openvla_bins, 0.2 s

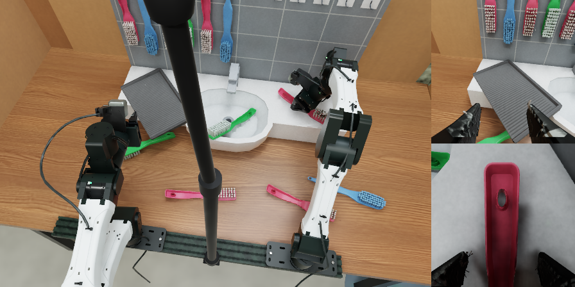R 286 -144 1087, -38 21 90, 61 -68 41, 57. L -243 -76 857, 3 -70 71, 100 2 -2, 45. Camera 981, 0 -51 -86

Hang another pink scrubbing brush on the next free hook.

127 128 130 128 128 128 149 128 128 128 128 128 128 120
